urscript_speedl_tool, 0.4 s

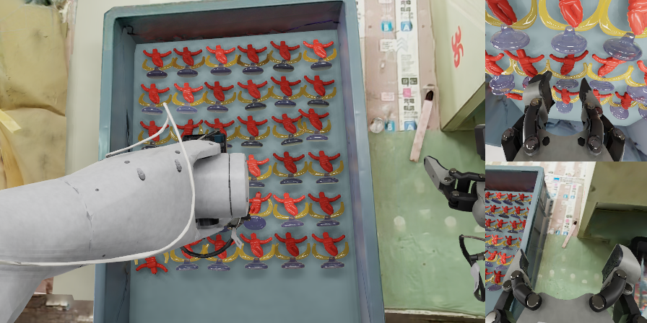R 228 684 169, -14 55 82, 99 4 14, 121. L -127 846 101, -8 100 -5, 100 8 5, 40. Camera 897, -10 97 23, 99 11 0

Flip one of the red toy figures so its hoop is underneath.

speedl(in_tool([0.000, 0.000, 0.000, 0.00, 0.00, 0.00]), a=5) # right
rq_move(0) # right
speedl(in_tool([0.001, 0.000, 0.000, 0.00, 0.00, 0.01]), a=5) # left
rq_move(199) # left
